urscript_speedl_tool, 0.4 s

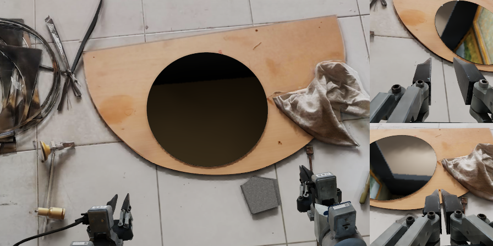R 257 1126 256, -15 62 77, 98 -2 20, 5. L -137 1133 193, 13 61 78, 97 -23 2, 25. Camera 1331, 0 95 31, 100 0 0

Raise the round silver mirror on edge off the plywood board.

speedl(in_tool([0.045, 0.002, 0.101, 0.01, -0.05, -0.01]), a=5) # right
rq_move(255) # right
speedl(in_tool([-0.006, 0.014, 0.063, -0.08, -0.03, -0.29]), a=5) # left
rq_move(195) # left
